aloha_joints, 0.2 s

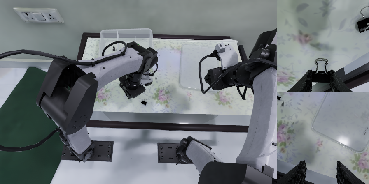R joints -26 72 70 -69 -16 -41, 256 -272 203, 41 12 -91, 30 -95 1, 38. L joints -37 109 77 -71 -4 13, 239 34 61, -14 18 -97, -78 -63 -1, 24. Camera 6 -13 662, 38 1 -93, 3 -100 0
[-0.644, 1.896, 1.343, -1.237, -0.062, 0.228, 0.25, -0.458, 1.254, 1.216, -1.203, -0.288, -0.723, 0.40]

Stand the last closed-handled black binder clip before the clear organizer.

[-0.571, 1.771, 1.191, -0.961, -0.007, 0.160, 0.18, -0.458, 1.254, 1.216, -1.203, -0.288, -0.723, 0.40]
